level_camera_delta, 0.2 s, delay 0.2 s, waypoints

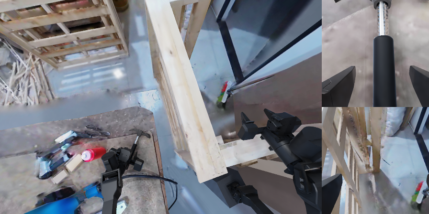R 347 507 102, -13 54 83, 99 1 14, 86. L -167 827 -54, 22 83 52, 94 -3 -35, 56. Camera 856, 0 97 24, 100 0 0

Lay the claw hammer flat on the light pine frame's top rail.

R500500500500500500500 L500507500500499500456
